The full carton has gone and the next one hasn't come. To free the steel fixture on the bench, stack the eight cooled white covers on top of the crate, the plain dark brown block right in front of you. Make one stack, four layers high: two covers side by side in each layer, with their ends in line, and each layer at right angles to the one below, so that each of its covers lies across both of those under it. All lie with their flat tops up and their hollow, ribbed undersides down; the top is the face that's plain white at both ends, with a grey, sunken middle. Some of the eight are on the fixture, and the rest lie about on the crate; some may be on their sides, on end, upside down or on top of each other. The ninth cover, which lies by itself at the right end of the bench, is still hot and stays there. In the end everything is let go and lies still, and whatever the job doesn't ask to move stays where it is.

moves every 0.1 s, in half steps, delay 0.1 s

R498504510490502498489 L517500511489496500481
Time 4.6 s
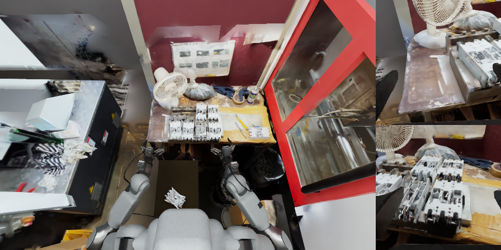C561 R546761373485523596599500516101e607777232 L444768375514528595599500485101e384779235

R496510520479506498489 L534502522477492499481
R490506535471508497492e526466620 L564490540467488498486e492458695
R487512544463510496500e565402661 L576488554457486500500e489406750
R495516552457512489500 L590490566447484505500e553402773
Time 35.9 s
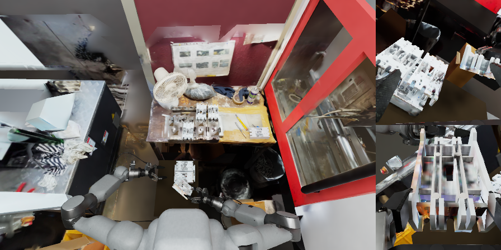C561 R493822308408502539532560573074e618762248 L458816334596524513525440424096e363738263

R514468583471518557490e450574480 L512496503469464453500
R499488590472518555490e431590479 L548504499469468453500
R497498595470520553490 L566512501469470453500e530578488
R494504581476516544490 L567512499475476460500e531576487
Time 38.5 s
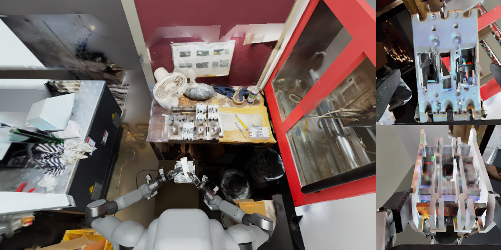C561 R492817337430465562494590543074e597785247 L489816341588485546507410457096e376764264

L528494505501500498490
L514496501501500498460e506510496
L506498500500500500460
L500500500500500500460
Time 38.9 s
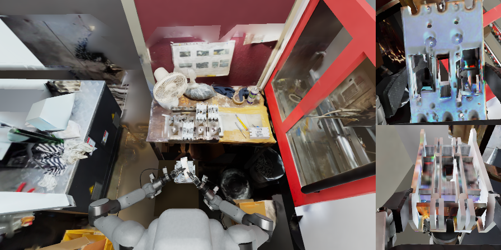C561 R492817337430465562494590543074e597785247 L493815342587484546507410456076e378766265

L498502499500500500460
R498500499500500500519 L498502499500500500460
R500500500500500500519 L500502500500500500460
R519506490500500500517
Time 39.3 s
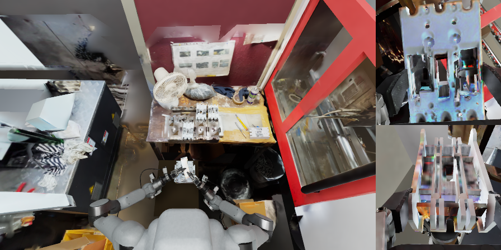C561 R492817337430465562494590543081e597785247 L493815342587484546507410456074e378766265

R539516479501500498506
R567528466 L503496499
R587532459496500494500
R589492503491506475489 L500490500496500511490
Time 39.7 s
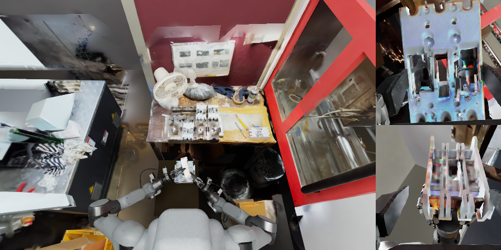C561 R504819330429465562495590544092e605778244 L493816342588484546507410456074e376764264

R580446547486510458489e615380481 L500482500491498522490
R552392576490508455492e607366497 L498460499489498532490
R526380588490508455500 L504450495486498542490
R516374590492508456500 L491446494485496550490
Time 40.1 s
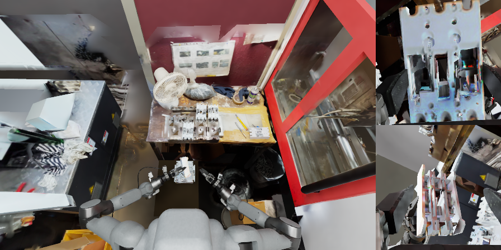C561 R518811342428495569526591533082e621760242 L491815343587507549527410465074e370754263

R514376589492506456500 L483448495482498555490
R516380590491506453500 L468462498481498559490
R519380594491508453500 L461468506483496560490
R523392604491508451500 L465488508483496560490e502486522
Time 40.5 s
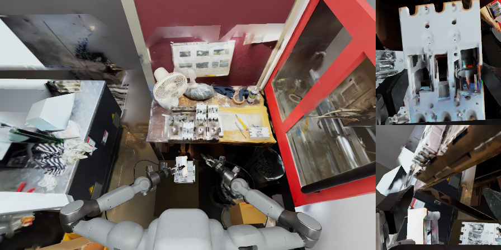C561 R523791361436527572558578522082e629741247 L484811343572551547565426480074e362738261

R527404616492508450500 L474500507483496560490e522516552
R534430632494510450500 L488516508481496559490
R539450640493512452500e441546627 L497526507481498559490
R546472645491512453500e427530641 L503538508483498558490
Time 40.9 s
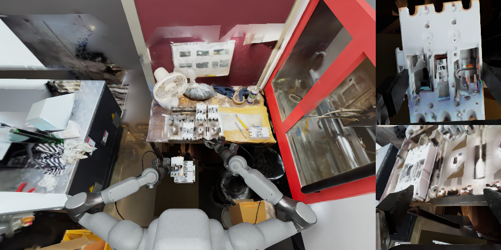C561 R528777384456554572584552512082e624742263 L477815343538585537592461493074e368740273

R547474648491512453500 L502550507484496556490
R549482642489512452500 L503558503485496544490
R544486634488512454500 L502560505489496534490
R541490613491512462500e428434601 L496552505494498519490
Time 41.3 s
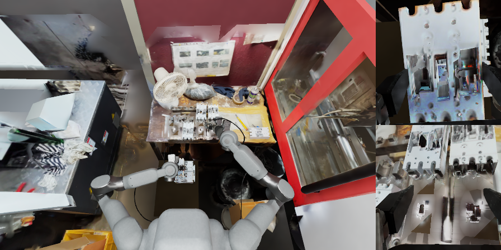C561 R537773414486572568599517502082e607741292 L477827343502596527600499499074e387747295

R534494593493510469500e441420578 L499540502e513484520
R533498565492506476500 L491522501e499470514
R524498544494506483500 L490506503
R516500524497504490500 L494498504
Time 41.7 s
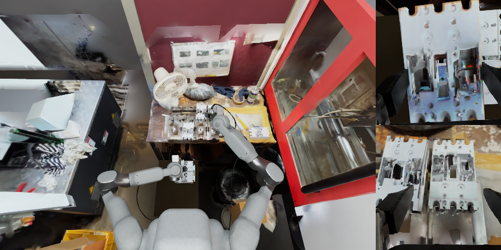C561 R541772428500575566600501498082e597731305 L478832343500597526600501498074e391746300

R508502507e498480506 L495500502
R506502500 L497502503
R506500500 L497500501
R506500500
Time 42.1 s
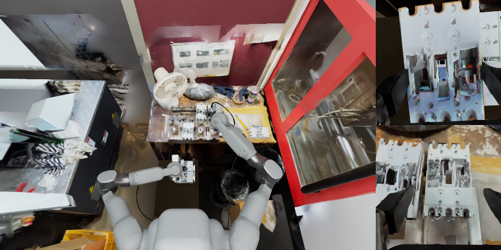C561 R542772429503576565600499497082e595728307 L478832343499597526600501498074e391746300

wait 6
R503514510 L497512501
R503528520 L497522501
R503552531 L496534500
R500570537497502501500e476488518 L497540497e501496503
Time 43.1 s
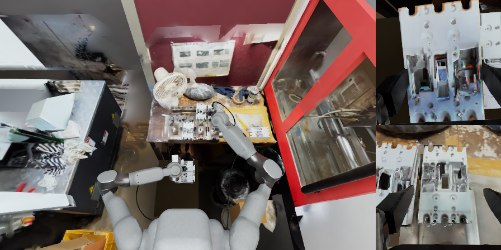C561 R543776434503575566600499497082e593727308 L477835344499596527600501498074e391746300

R505570532e476480518 L497536497e503492508
R512554530 L498528499
R506534522 L499518502502500501506
R501526513 L503512499
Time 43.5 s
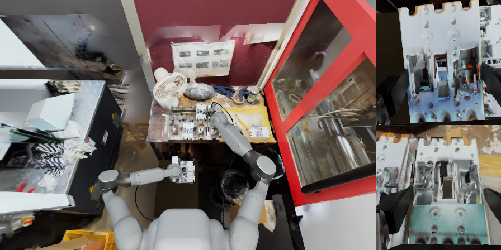C561 R544787439504576565600499495082e590726311 L476840344499596526600501499074e391746300

R498516506500498500460e495478507 L503508497498502499514
R496508500500498500460e498470506 L503504499498502499510e501486509
R500498500501500498460 L503502499500500500507e503482510
R500498500500500500460 L499500502
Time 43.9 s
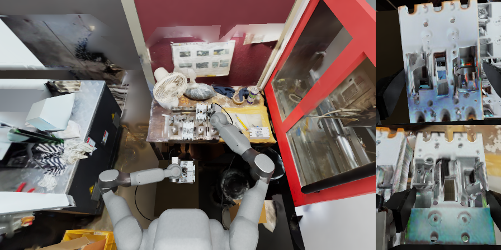C561 R544790440503576564600499496074e588723312 L476842344500597526600501498084e392745301

R498476499500500500460 L503480499
R497454501e501458503 L501458498
R495418502e504440501 L498424510
R497394501 L494404521505500498500
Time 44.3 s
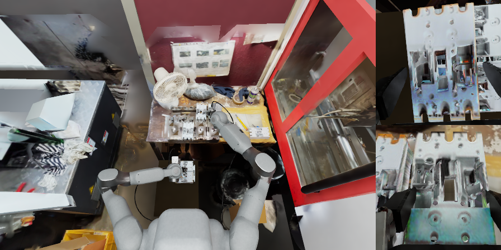C561 R544785439504577564600499495074e589719311 L476836343499597525600502498084e391741302

R486398460 L488384541512502498513e476428506
R472412418 L483376547513502499513e475418503
R453456385502494501490 L477370558515502500509
R444488370504492501490e561484455 L475372557513502499500
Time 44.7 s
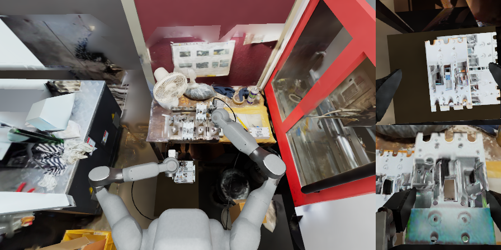C561 R543767429505576564600499493074e596711307 L473814350500595531600501497095e386730302

R446512360500494500490e554492457 L475372557515502500500
R448512359 L477372558516502498500
R445510362502494501490 L493378566516502498500e494426500
R448510361501494503490 L506384578515502500500e511424511
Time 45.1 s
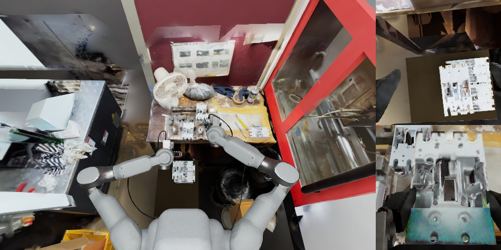C561 R535768402505576565600499494074e606710299 L469790361502592540600501495096e383719300

R451514358 L543416588514502501500
R452512361 L573446593513500499500
R449518362500494500490 L590472587510502497500
R449522362502494501490 L588480587509500499500e588470554
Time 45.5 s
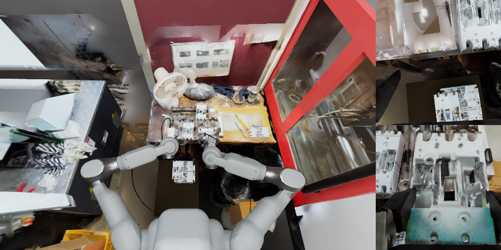C561 R526770372503575566600500495074e610712295 L482774380503587549600501492096e394709309

R444556381 L575488573506500500500e580468542
R438586400500494500490 L557490563506498500500
R438616428496494499490e442526554 L535494546
R440628450496496499490e430530556 L527496530504500501500
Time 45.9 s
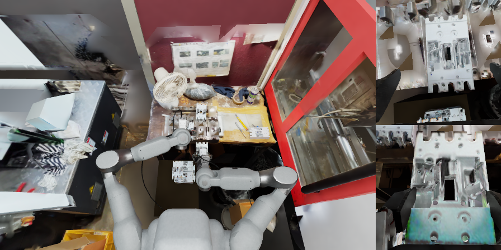C561 R516782355502574567600501497074e606717300 L494772391504585552600501492096e406706316

R448632469 L511498515
R450636469 L502500505e506474500
R453632471 Le503472499
R455626473498498499490 L497496503
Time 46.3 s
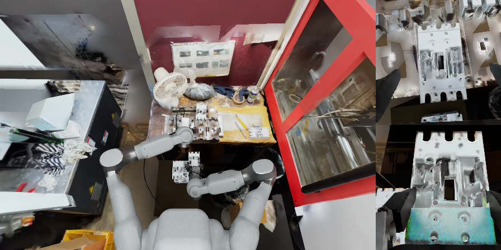C561 R504810348501574567600500498074e590728310 L496772394503585553600501491096e410705317

R468608479e441550518
R479594483e452538511
R491564496
R499546497
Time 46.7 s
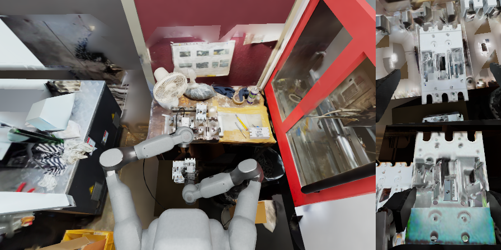C561 R499827345501574567600500499074e581737312 L496772394503585553600502491096e410703317

R499522497
R497508497 Le503488499
R494502498 Le503490499
R496502499
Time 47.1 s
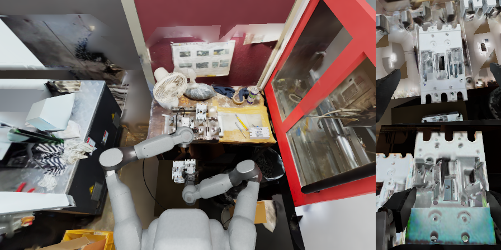C561 R499831345501574567600500498074e579740312 L496772394503585553600501492096e410702317

R496502499
R496500499
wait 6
R496512500 L500518504
R493522502 L499536508
R497534501502500501490 L496564511
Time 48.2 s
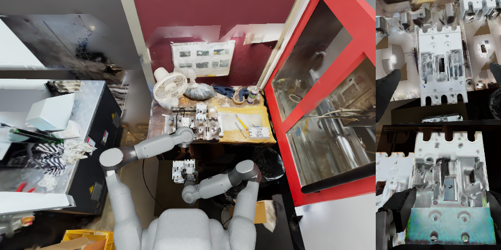C561 R498833345500574567600500499074e578741312 L497774395503584554600501491096e411703317

R499540502 L496578516
R503540499 L496576516
R502530501 L497566518
R504520501501500498506 L499546514498498499491
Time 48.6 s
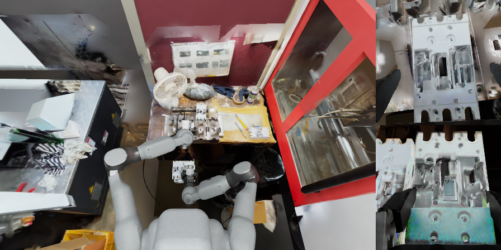C561 R497840345500574567600501499074e577745311 L496787399504584554600501491096e412709319

R502514501 L499532508498498499491e502528501
R502506501500500500514e506514491 L499514504500500500460e498520499
R502502501500500500507e508512490 L500506500498500499460
R504502500 L500500500500500500460
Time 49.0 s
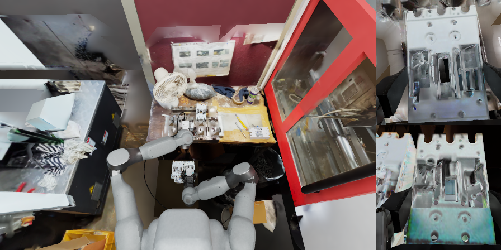C561 R497841345500573568600501499082e577747311 L496792400503585553600501492074e413713319

L500500500500500500460
R504478500 L500480500500500500460
R504454500 L500460500500500500460
R510424513 L495430491501508498490
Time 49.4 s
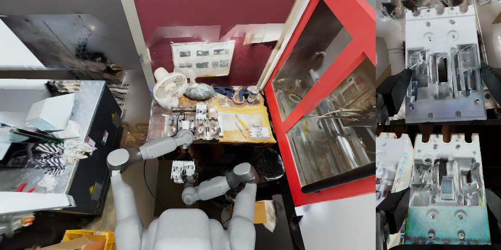C561 R498839345501574567600500499081e578745310 L496790399503585552600502492074e412712318

R523410522 L488416482503514499490
R550400543502502501515 L470440445503534499490
R566396556502502501515 L460472405500554500490
R577396567504502501511 L444504385497560501490
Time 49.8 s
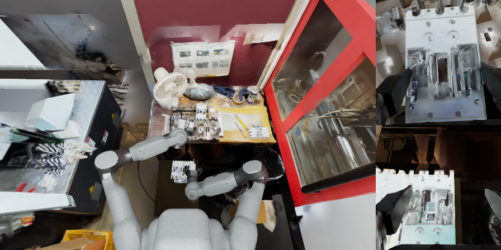C561 R505823350501574567600500499089e588734309 L492778392514585551596501473074e401706312

R579398568 L448514382499560502490
R581402567504502500500 L448522382497560501490e410428402
R580400568 L448524382497562501490e431404404
R579400566504504501500 L452542404500566506490
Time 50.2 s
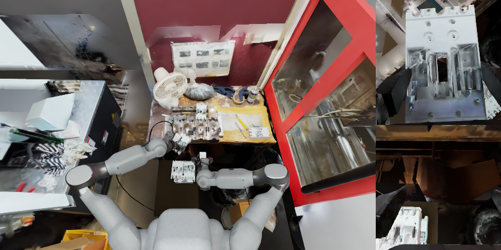C561 R522804363502574568600499498096e605719299 L484781369535585540575500434074e379701296

R582398569504504501500 L467562416498566506490
R575400577 L502588447495562502490
R573402587504504500500 L522604477496560500490e550494559
R535420608506506500500e495492507 L531614493497556503490e573500583
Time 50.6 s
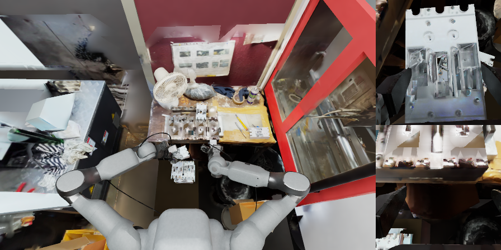C561 R536785376502573568600500497096e615710289 L482793355549585519534502406074e376697290

R498440624506506500500e463504545 L527614502498552506490
R461468626 L521598506499536504490
R448484626 L512584507499520504490
R446490621500504500500 L503558503499508502490
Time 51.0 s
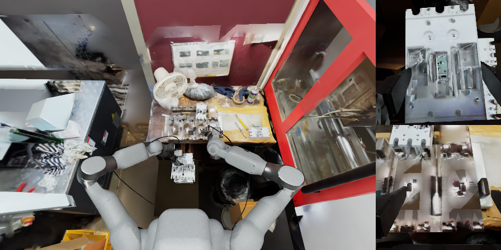C561 R533775400503571570600500496096e608708297 L488813354550586502501501400074e389700304

R450490616 L499542502e507532509
R459492598502504501500e425524554 L497522503e499522502
R469494583e436526541 L501506503
R480500557 L500498504
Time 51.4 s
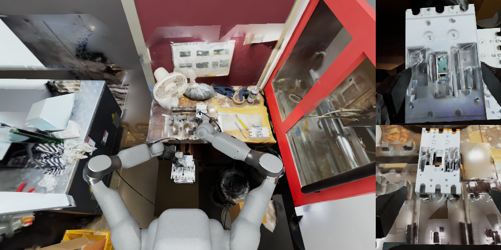C561 R522773421504571570600500494096e592710310 L488821354550587500499501400074e391705307

R486496542 L501498503
R496498522
R502500507
hold
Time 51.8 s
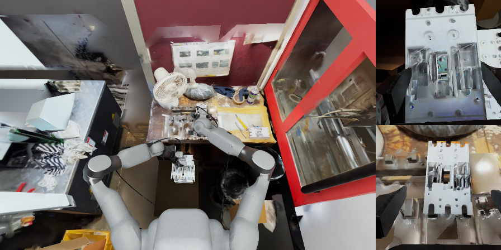C561 R519772428505571570600500493096e585711314 L488821354550587500499501400074e391705307

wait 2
R502510507 L498512499
R502518516 L494524498
R506532528 L493538495499500497490
R508542533 L493544495
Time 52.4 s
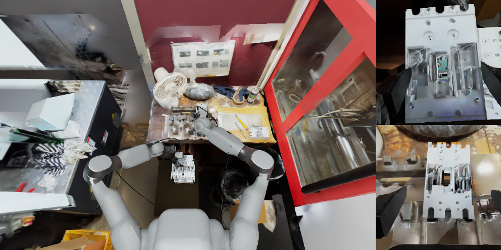C561 R519774430504571571600501494096e584712314 L488823354551586501499501400074e391706307

R511552537 L493542495
R511556537 L499534497
R510550530 L501524498500502500506
R509542525 L499516497
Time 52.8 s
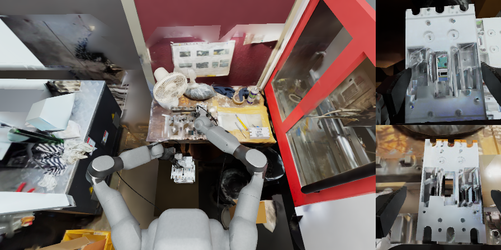C561 R520784437504571571600501494096e579716316 L487830354551586500499501400074e392710308

R506526517500502500491 L500508500500500500514
R504518510500502500491 L501504498500500500511
R502508505500502500460 L501502498499500502507
R501504503498500499460
